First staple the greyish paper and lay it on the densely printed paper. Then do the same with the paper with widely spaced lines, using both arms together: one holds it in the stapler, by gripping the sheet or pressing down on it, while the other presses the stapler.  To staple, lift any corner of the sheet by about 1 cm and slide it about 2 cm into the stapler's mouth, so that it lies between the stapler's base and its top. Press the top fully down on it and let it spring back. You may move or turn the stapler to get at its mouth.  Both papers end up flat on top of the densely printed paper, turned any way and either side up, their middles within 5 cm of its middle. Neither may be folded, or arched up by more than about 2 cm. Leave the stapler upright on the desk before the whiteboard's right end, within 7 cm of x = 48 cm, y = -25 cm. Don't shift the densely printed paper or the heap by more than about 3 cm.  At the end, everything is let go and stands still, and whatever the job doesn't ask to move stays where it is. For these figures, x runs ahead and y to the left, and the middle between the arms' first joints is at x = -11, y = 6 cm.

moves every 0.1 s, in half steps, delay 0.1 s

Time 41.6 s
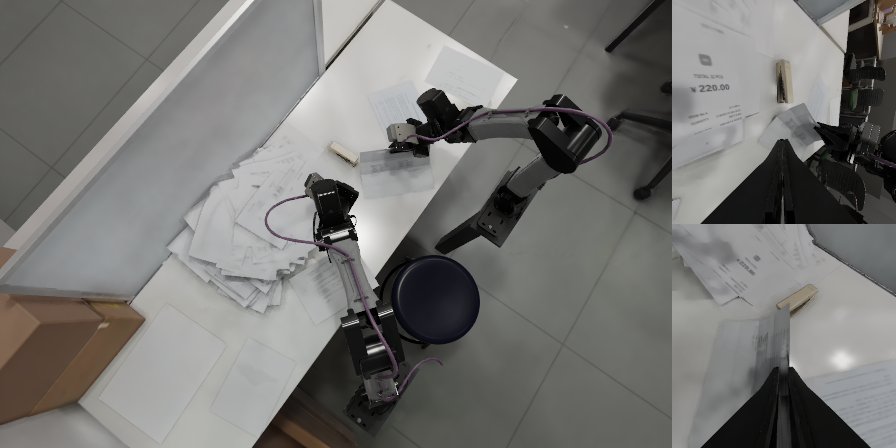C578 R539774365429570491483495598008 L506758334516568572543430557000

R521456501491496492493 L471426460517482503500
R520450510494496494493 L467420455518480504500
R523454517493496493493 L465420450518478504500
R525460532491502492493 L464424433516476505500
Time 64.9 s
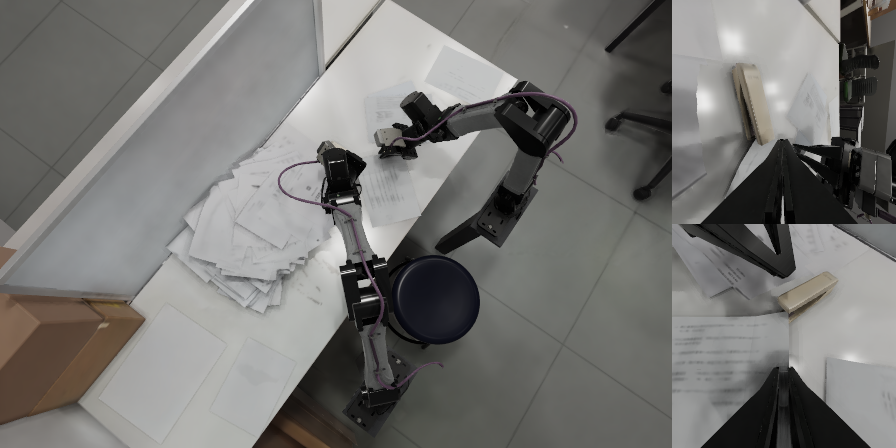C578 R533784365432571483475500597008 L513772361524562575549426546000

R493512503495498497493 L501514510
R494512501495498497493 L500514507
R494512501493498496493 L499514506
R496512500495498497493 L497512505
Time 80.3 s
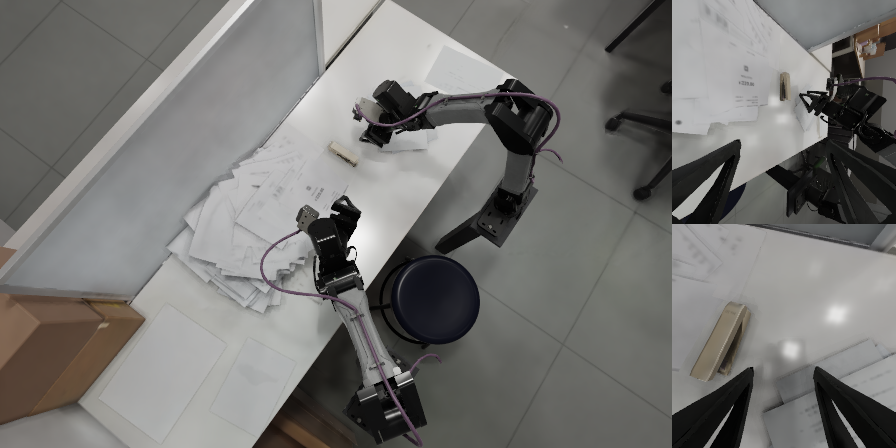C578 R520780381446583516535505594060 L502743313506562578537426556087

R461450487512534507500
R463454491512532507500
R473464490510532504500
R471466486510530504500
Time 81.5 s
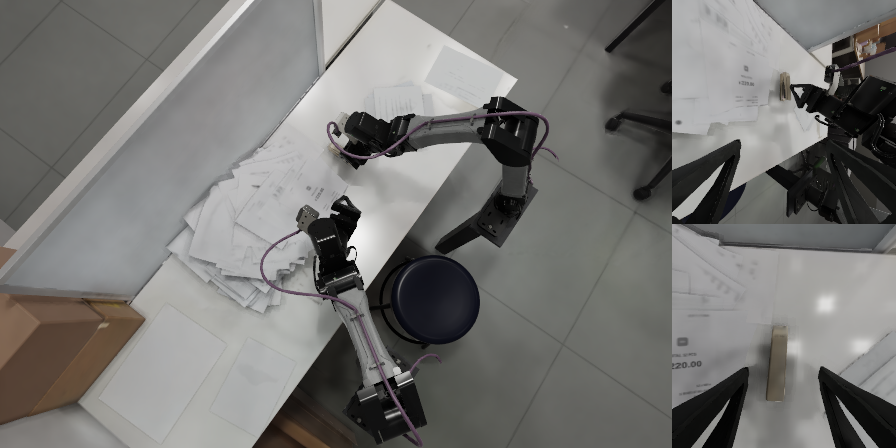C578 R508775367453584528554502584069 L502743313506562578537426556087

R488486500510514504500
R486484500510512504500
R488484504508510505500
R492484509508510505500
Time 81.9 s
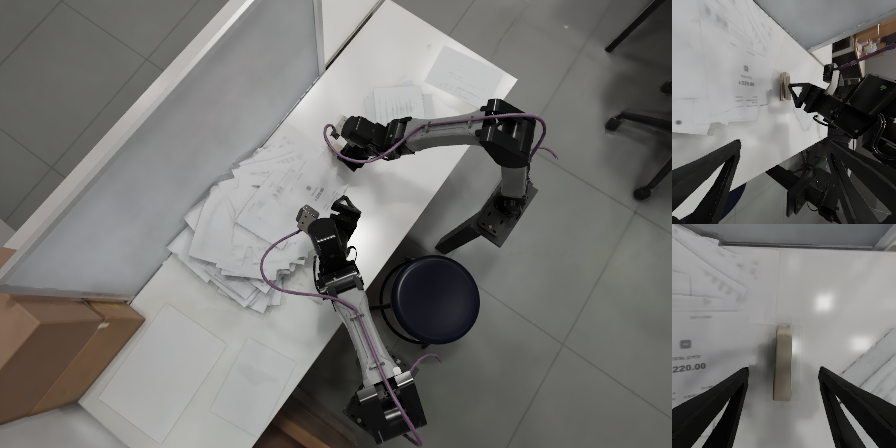C578 R507775366455584530557502582069 L502743313506562578537426556087

R493484512508508505500
R493484512510508504500
R493484512510508504500
R492486509508506505500
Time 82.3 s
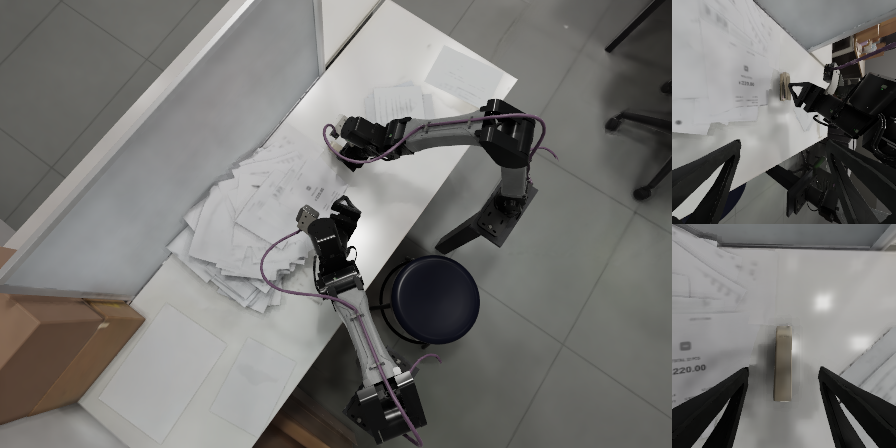C578 R507775366455584530558501582069 L502743313506562578537426556087

R495490504505504503500
R496492502
R496494502
R494494501
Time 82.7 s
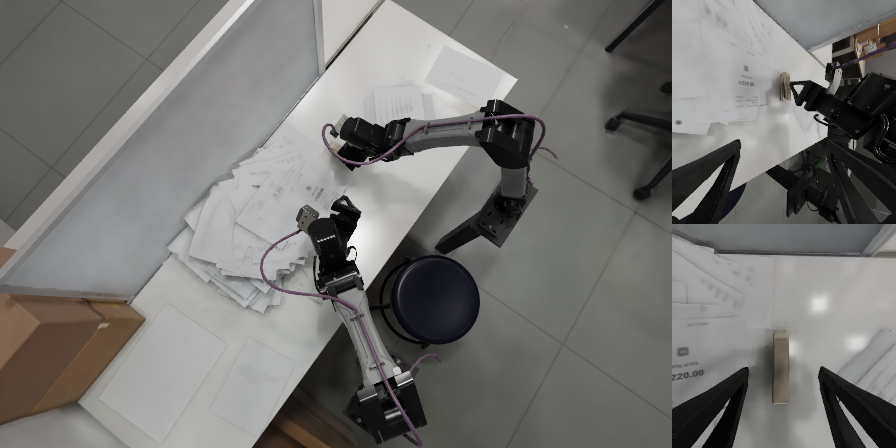C578 R506773367455583534560499580069 L502743313506562578537426556087

R496496500
R496496500
R498496499
hold
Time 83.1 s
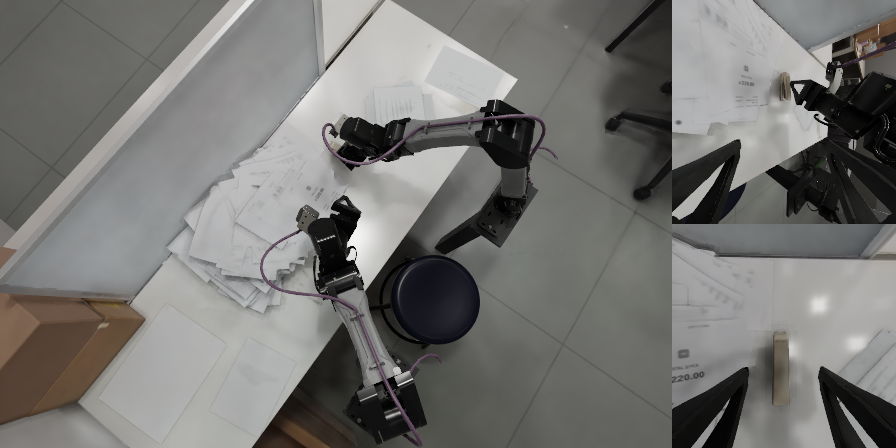C578 R506773367455582535560499580069 L502743313506562578537426556087

hold
R496510500500498500494
R490524501500498500494
R487544501500498500485
R490560501500498500488
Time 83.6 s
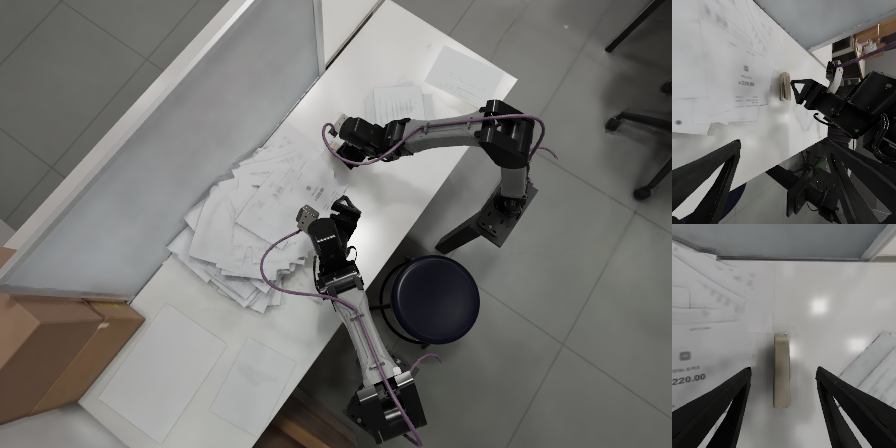C578 R505774367454581535560500580061 L502743313506562578537426556087

R493562500499498497493
R498546499
R504542498499498497492
R508540495499498497493
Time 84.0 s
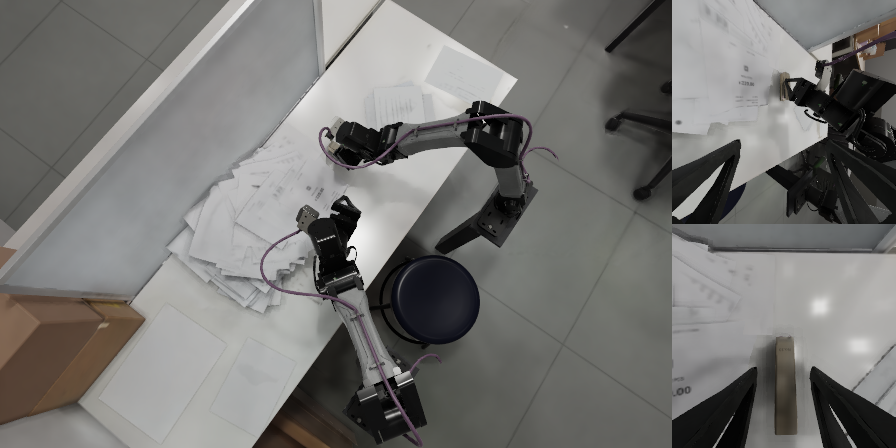C578 R502780368453581535560500580051 L502743313506562578537426556087

R510542495
R513548494499498494500
R515546495497498493500
R515542495497498493500
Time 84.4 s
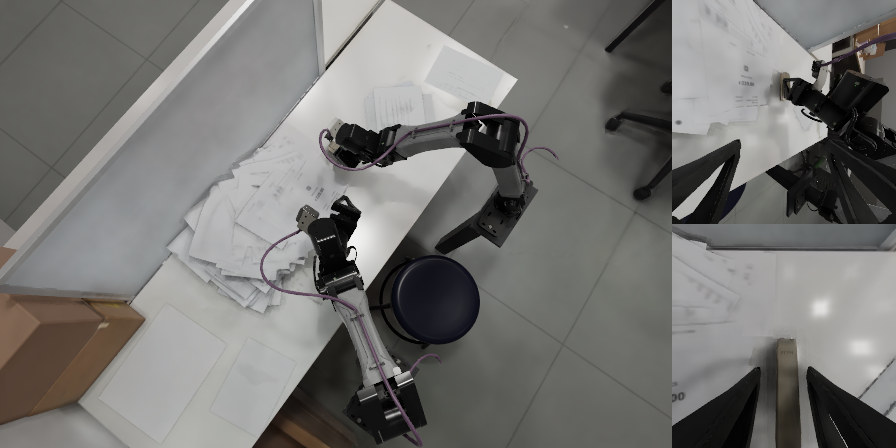C578 R502782368452580536560500580045 L502743313506562578537426556087

R515540495499498494500
R515540495499498494500
R518538495498498492500
R518534495498498492500
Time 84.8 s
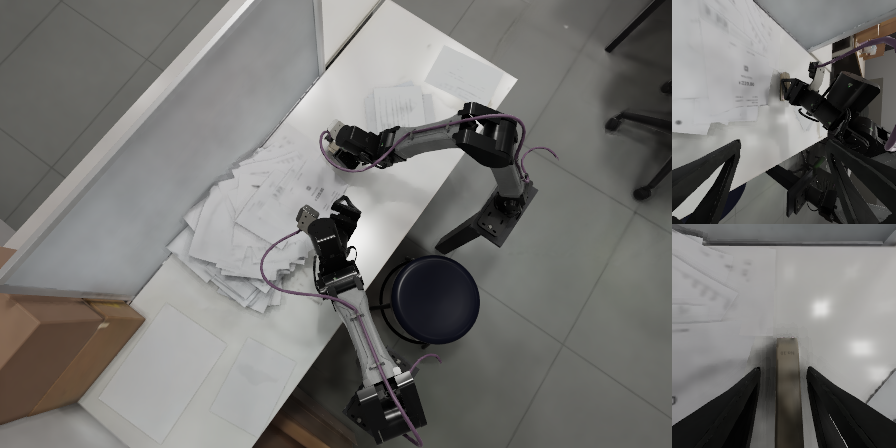C578 R502785368452580536560501580045 L502743313506562578537426556087

R518530495498498492500
R515528495497498493500
R518528495498498492500
R518528495498498492500
R515526495497500493500
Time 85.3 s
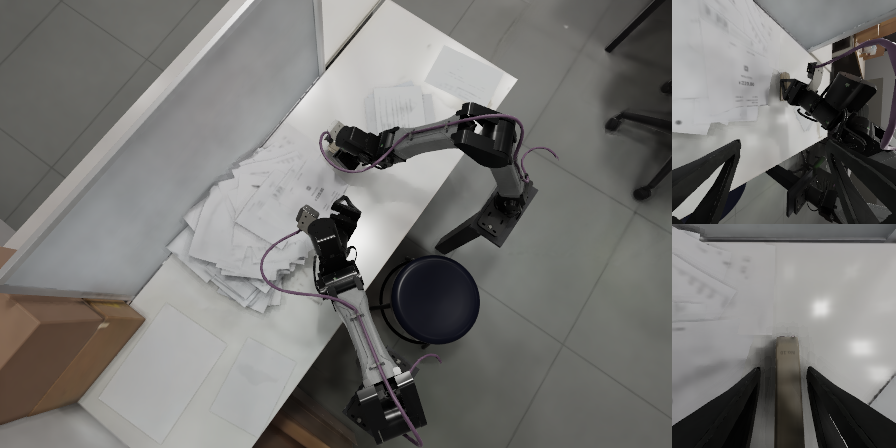C578 R502786368452580536560500580045 L502743313506562578537426556088

R509518496
R506508499499500497467
R501500498500500500467
R501498498500500500482
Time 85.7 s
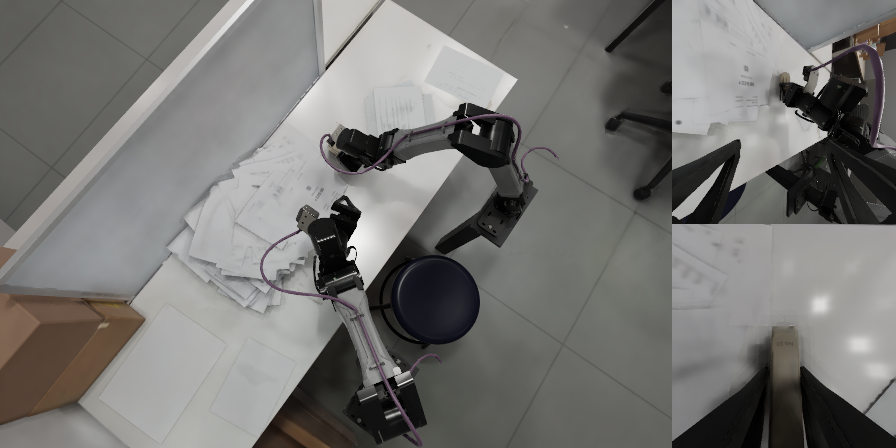C578 R504789368454582535560499580027 L502743313506562578537426556088

R501498498500500500491
R501498498500500500491
R501498498500500500491
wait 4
R501490498
R500480500
R501460506
R501440510
R498438534
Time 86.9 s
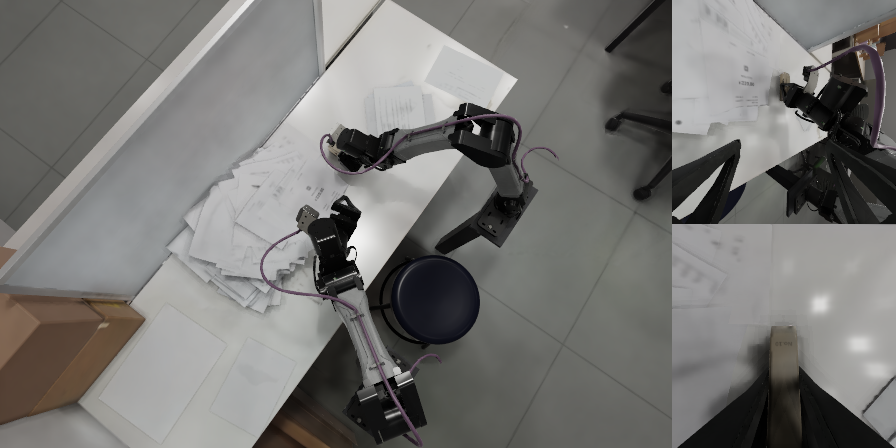C578 R505789367455583535560499580023 L502743313506562578537426556088

R489436562
R479438586503500511490
R479444600503500511490
R481454599504498509490
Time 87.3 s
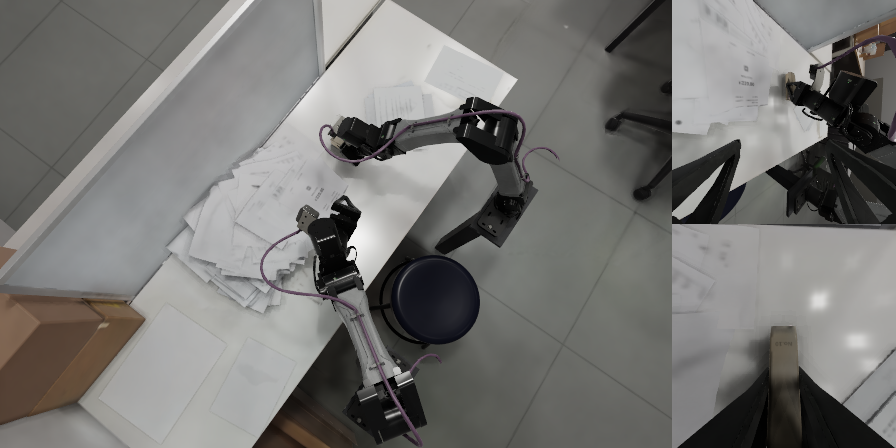C578 R506786372458584533560498580023 L502743313506562578537426556088

R479464593503496507490
R480480589501494506490
R486492590
R489494590
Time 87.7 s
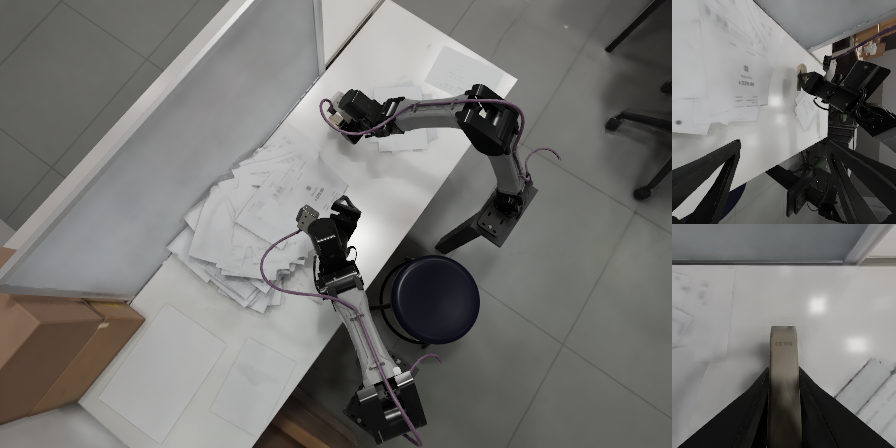C578 R505781388455583535561500579023 L502743313506562578537426556088

R488490591
R485486592502496504490
R484484589502496504490
R487486565502496504490
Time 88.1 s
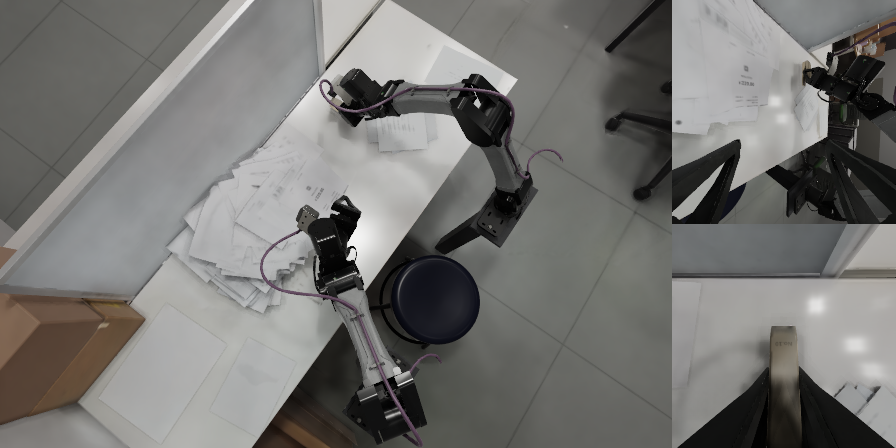C578 R505782402456583534561499579022 L502743313506562578537426556088

R488492556
R490498550
R486496548
R489502536
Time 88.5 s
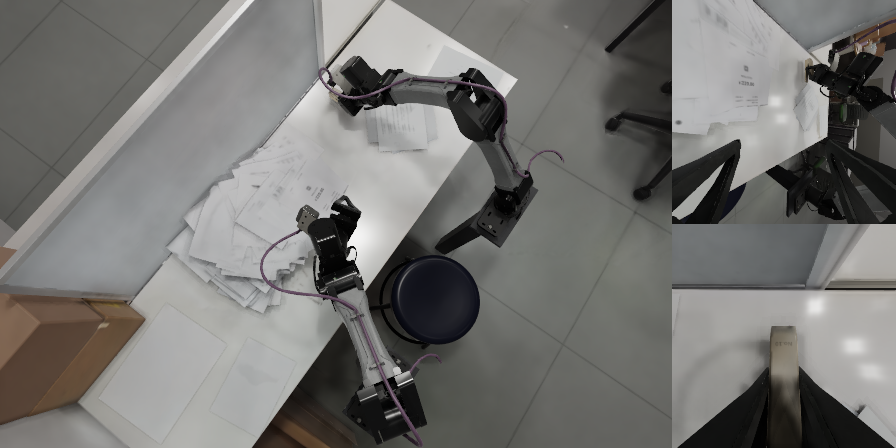C578 R504783409456583534560499580022 L502743313506562578537426556088

R492506528
R491502522503498507490
R487504520503498507490
R486502522505500508490
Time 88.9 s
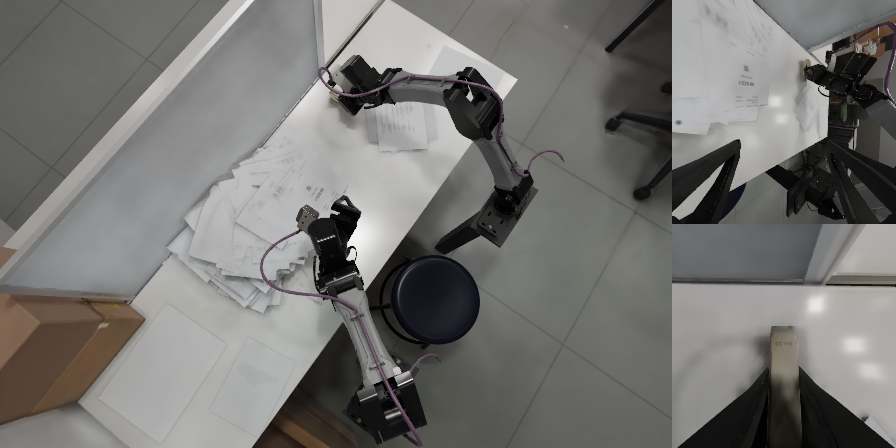C578 R505786411457584533560499580022 L502743313506562578537426556088

R488502523505500508490
R489504521505500508490
R490506520505500508490
R492506521503500507490
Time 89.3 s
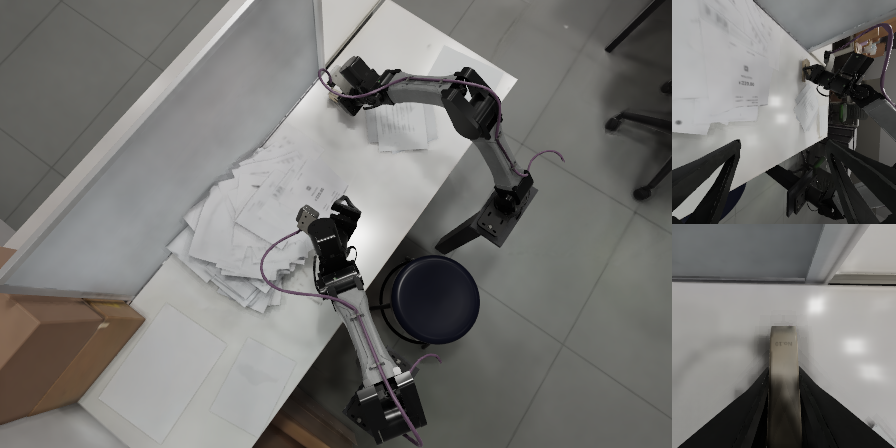C578 R504788411456584533559499580022 L502743313506562578537426556088

R493508519503500507490
R493506519503500507490
R494504517
R497504517
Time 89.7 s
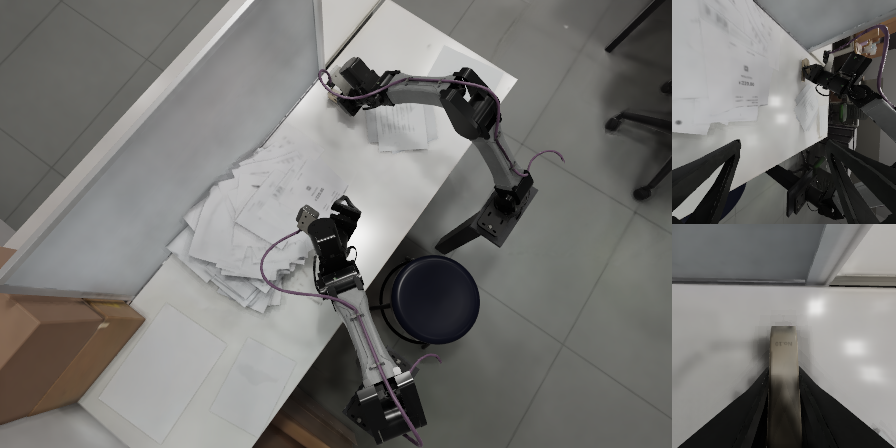C578 R503788411455583534559499580022 L502743313506562578537426556088

R498504515
R498504515501500503529
R499504513501500503529
R499502509499500502519
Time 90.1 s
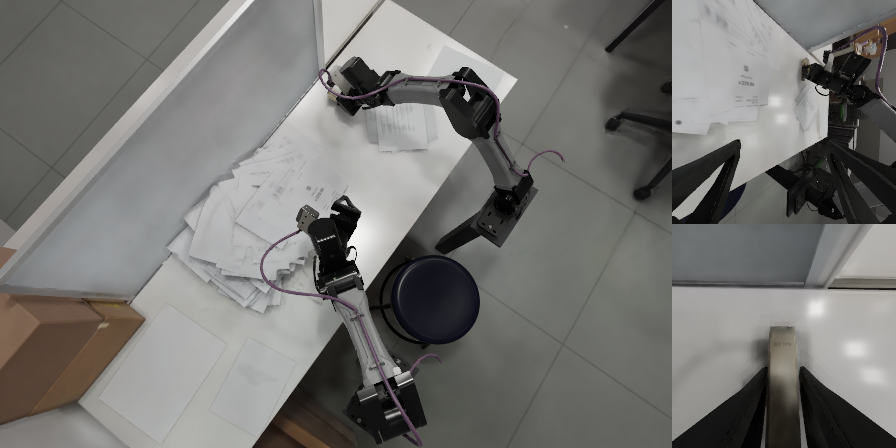C578 R503789412454582534559499580040 L502743313506562578537426556088

R497498505
R494494501
R494492501
R494494501
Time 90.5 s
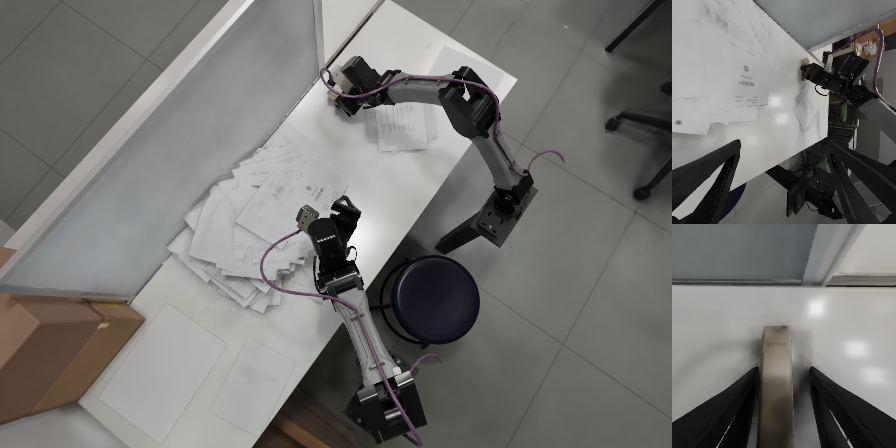C578 R504790413454582534559500580049 L502743313506562578537426556088

R497496501
hold
R502502497
R502504497
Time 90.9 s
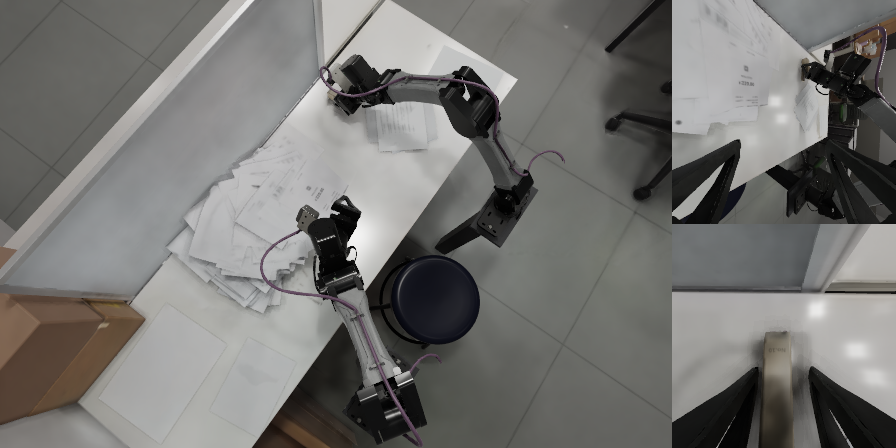C578 R503789414453581534559500580049 L502743313506562578537426556088

R504504498
R504502498
R502502497
hold
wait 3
